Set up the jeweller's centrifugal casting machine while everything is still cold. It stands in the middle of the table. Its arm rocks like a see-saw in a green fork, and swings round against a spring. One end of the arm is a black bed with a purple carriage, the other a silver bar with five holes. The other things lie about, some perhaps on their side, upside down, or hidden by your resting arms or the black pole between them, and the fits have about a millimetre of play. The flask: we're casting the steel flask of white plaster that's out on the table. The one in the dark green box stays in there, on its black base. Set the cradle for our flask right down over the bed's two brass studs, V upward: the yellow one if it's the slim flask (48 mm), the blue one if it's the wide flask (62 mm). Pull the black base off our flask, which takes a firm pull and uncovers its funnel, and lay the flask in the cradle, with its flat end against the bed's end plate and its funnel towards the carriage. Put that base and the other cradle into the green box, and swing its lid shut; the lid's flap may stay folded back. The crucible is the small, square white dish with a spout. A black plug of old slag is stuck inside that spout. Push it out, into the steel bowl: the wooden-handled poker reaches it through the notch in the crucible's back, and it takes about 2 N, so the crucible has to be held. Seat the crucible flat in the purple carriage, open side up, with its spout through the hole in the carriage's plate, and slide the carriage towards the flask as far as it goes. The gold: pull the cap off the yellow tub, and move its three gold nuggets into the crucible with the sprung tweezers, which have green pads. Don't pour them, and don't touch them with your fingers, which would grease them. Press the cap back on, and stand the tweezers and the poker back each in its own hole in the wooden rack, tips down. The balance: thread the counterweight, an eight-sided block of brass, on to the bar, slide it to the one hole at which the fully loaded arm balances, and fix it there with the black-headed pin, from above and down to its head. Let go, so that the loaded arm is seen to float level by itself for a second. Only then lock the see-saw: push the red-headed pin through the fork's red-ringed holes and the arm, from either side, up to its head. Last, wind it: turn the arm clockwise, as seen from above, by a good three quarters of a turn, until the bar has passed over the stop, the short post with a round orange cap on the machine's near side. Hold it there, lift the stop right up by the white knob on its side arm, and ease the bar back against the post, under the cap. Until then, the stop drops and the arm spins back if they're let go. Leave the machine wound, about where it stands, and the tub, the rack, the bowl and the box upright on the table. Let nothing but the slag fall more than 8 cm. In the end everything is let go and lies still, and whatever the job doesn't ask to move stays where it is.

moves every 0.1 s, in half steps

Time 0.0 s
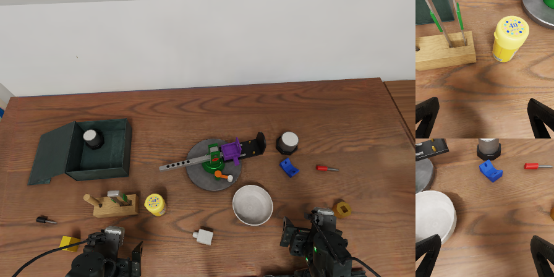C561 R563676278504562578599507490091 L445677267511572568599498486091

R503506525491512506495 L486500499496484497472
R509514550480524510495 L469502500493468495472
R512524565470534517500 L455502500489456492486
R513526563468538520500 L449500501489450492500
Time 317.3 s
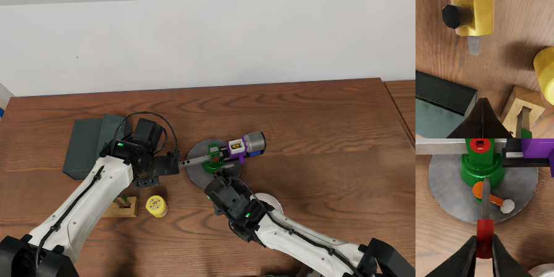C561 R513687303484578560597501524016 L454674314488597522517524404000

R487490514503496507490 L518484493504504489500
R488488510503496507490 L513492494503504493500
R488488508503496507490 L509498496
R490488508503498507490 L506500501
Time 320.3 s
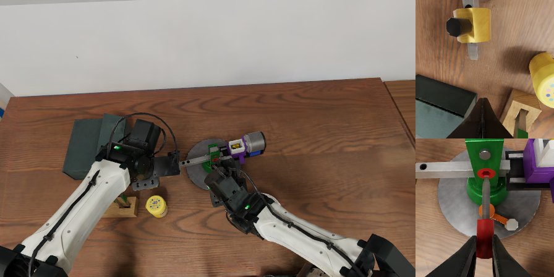C561 R510683309480576562597505525016 L456673313492597524516525405000

R500514500
R500514500
R500510500
R500506500
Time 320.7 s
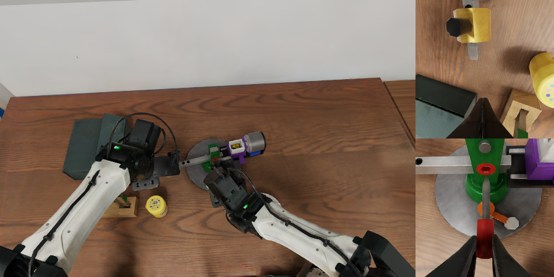C561 R510685308481577561597503526016 L456673313492597524516525405000

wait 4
R499500504
R499500508
R496500509
R496500509
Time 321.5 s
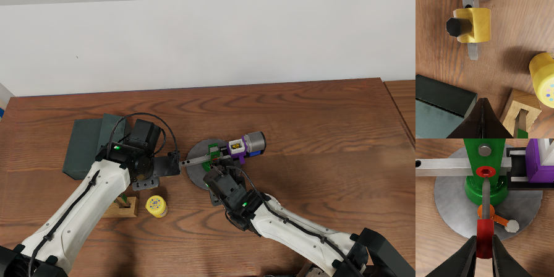C561 R510685310481577561597503525016 L456673313492597524516525405000

R496500509
R498500510
R498500510
R497500507
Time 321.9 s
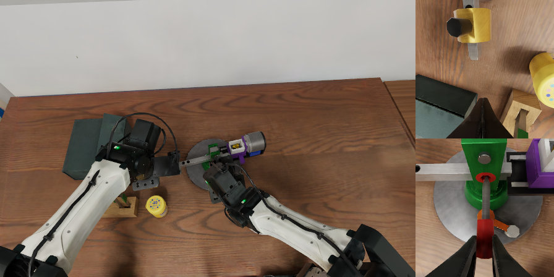C561 R509685311481577561597503525016 L456672313492597524516525405000

R497500507
R496500509
R498500510
R498500510
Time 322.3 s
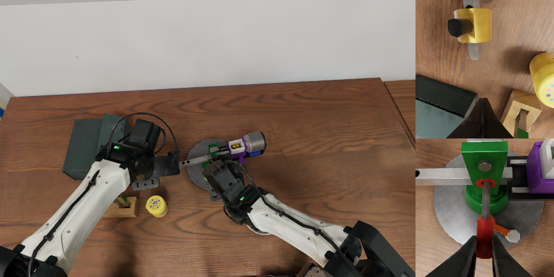C561 R509685313481577561597503525016 L456672313492597524517525405000

R499500506
hold
hold
hold
R497500506
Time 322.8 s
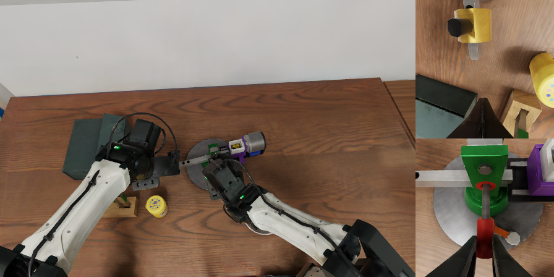C561 R509685314481577561597503526016 L456672313492597524517525405000

R496500511
R495500515
R495500515
R495500515
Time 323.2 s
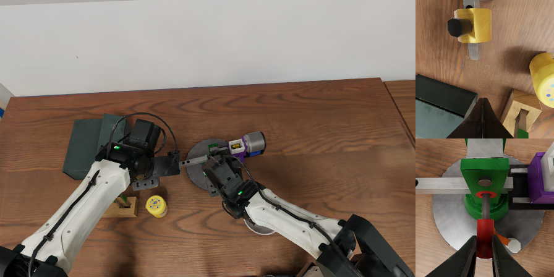C561 R508685316481577561597503525016 L456672313492597524517525405000

R495500513
R495500515
R495500515
R495500515
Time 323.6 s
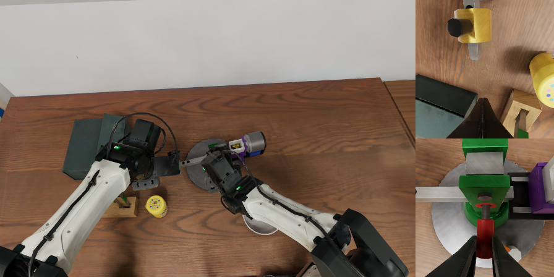C561 R507685319481577561597503525016 L456672313492597524516525405000

R495500513
R495500515
R495500515
R495500515
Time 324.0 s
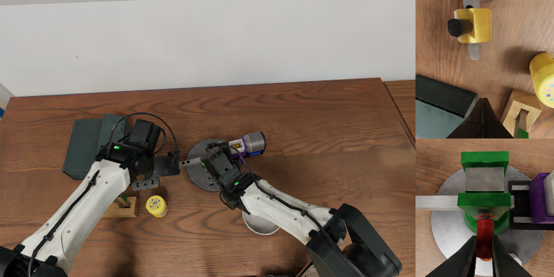C561 R506685322481577561597504525016 L456672313492597524516525405000

R495500515
R496500509
R496498509
R496500509
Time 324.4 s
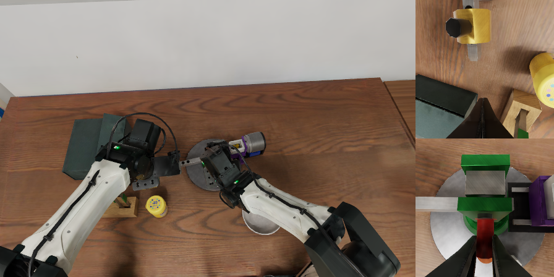C561 R506685322481577561597503526016 L456672313492597524516525405000

R496500509
R498500510
R498500510
R496500509
R496500509
R495498503500500500527 L498500500
R494498499500498500527
R494500497500498500518
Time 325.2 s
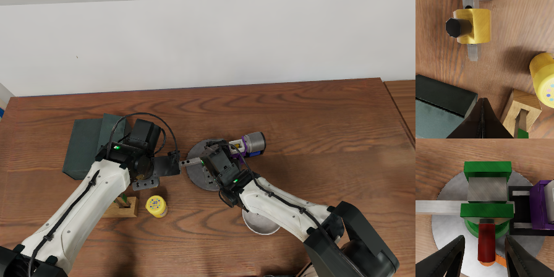C561 R506684323481577561597503526041 L456672313492597524516525405000

R499502494
R502488478
R507472463
R514454450
R515442442
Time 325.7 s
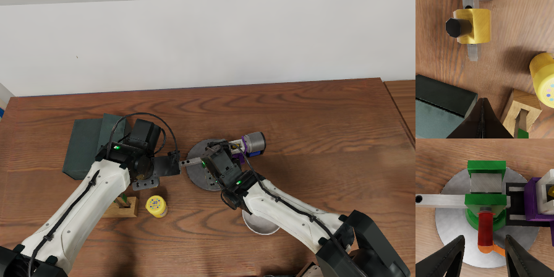C561 R507679319480577561596503527041 L456672313492597524516525405000

R542454451501492496500
R570472464500486490500
R568494472498486487500
R573506477497478485500 L502502498
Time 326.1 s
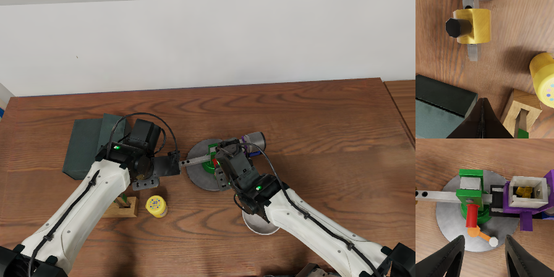C561 R515671317479575563595501531041 L456672313492597524516525405000

R578510476495470483500 L507502497
R578510476493468482500 L511502498498502500500
R573510477494462487500 L533512498498508500500
R572516477494458489500 L553520500498512502500
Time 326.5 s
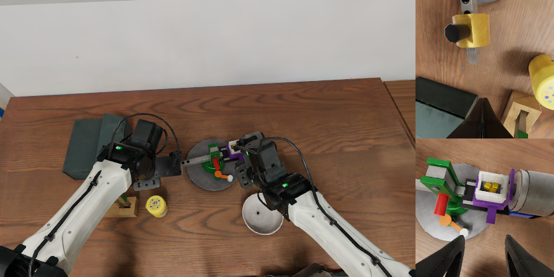C561 R530669318478576561592495540041 L459672313493597525514526404000

R562520473494460491500 L555526502497512504500
R557524476493454495500 L557534502495510505500
R559528480492450499500 L556536504497510506500
R548530481492452500500 L552530504497508506500
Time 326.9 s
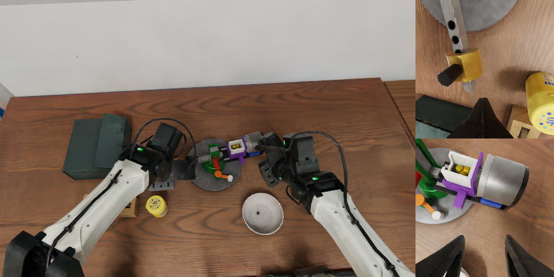C561 R545670320472578556585492552041 L468676314494597525504525403000

R542530483493448505500 L542534502497506506500
R543528490493446507500 L536538505497504504500
R537514497499452508500 L528538503
R536506505506450511500 L516546499495500505500
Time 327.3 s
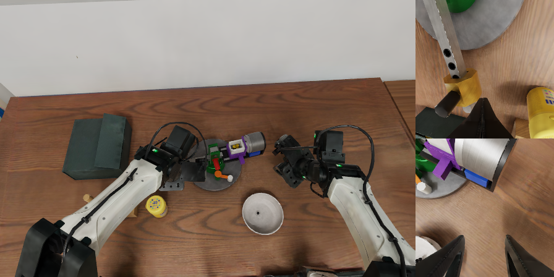C561 R557675320462581545574497567041 L474680315495596526500526403000

R542506504508450514500 L509550498495500505500
R540510503508454514500 L503554494495498505500
R540512503514456515500 L494562487491498506500
R540512505517458517500 L489568482489496506500
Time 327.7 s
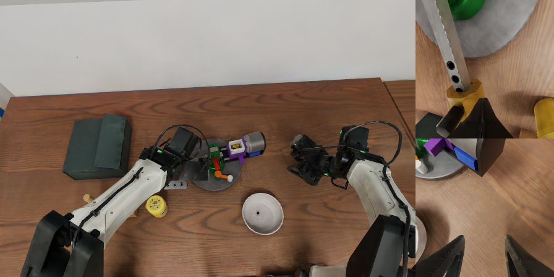C561 R568678322451578538562501578041 L476683317496596528500528404000

R544514506519462520500 L487568481489496506500
R520508502517470515500 L485556481489496506500
R512504502518474514500 L486544479489496506500
R510502500514478515500 L487536481491496506500
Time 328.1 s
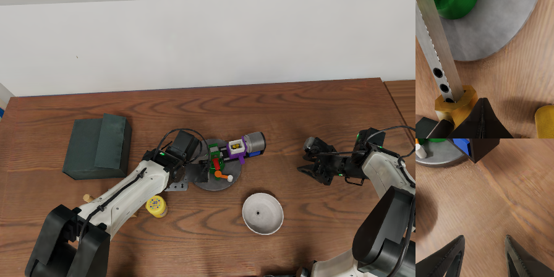C561 R575681323443573537553499585041 L476687317496596528500528404000

R516506501512480514500 L487534481491496506500
R511508498510484514500 L487534481491496506500
R504502499510486512500 L487534481491496506500
R502500498508488512500 L489528484491498504500
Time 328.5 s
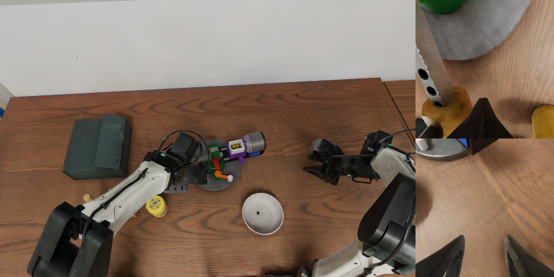C561 R581683325437569535546497589041 L475690316494597525500525403000

R500500498506490513500 L494514491
R500502498506492513500 L498504498
R500504498506492513500
R499502496504494511500
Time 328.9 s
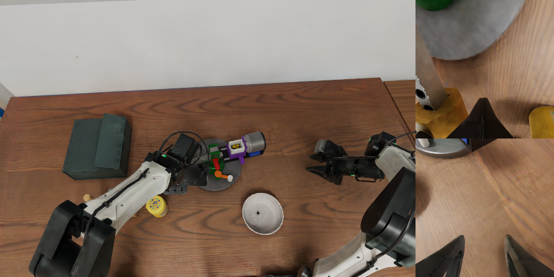C561 R583684325434567535543495590041 L475691315493597524501524403000

R495500495502496511500
R489496494500498510500
R487496495500498510500
R487498493498500510500
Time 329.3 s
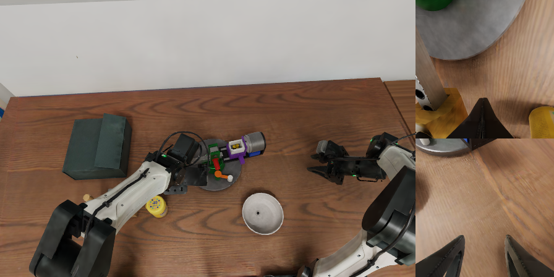C561 R584685326434566535541494591041 L475691315493597524501524403000

R487498493498500510500
R485498493496500509500
R487500493496500509500
R491500496499500506500
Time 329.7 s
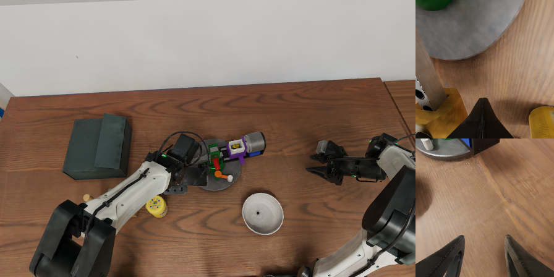C561 R583684325432564534542496591041 L475691315493597523501524403000

R494500497
R496500497
R496502497
R497502495
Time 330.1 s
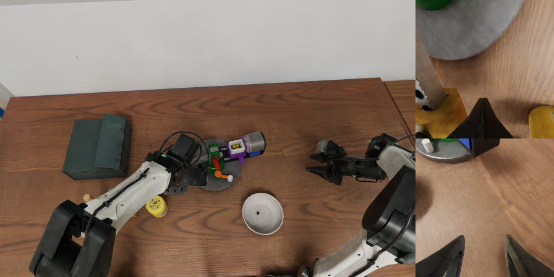C561 R582684325431563535542496591041 L474691315493597523500523403000

R499502496
R499502496
R499502496
R499502496
R498502498
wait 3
L494498519502498498500
L487498538
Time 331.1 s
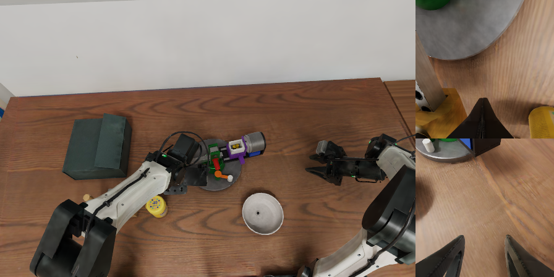C561 R582684325431563534542496591041 L474692315492597523501523403000

L480496563504498491500
L475490579505496485500
L479488588506498479500
L488486595511500476500
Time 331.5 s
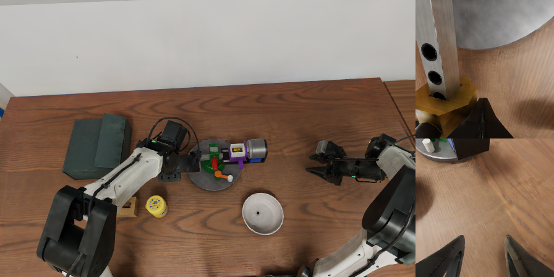C561 R582684325431563534542496591041 L469692326497597523507523403000

L504486596513502472500
L514486596516502468500
L518488566511504476500
L526488566509504475500
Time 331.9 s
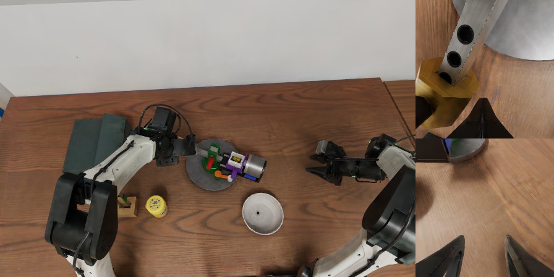C561 R582684325431563534542496591041 L469692339507596529511528405000

L535488574509504473500
L531488565509504475500
L536488566507502475500
L546484570507502473500
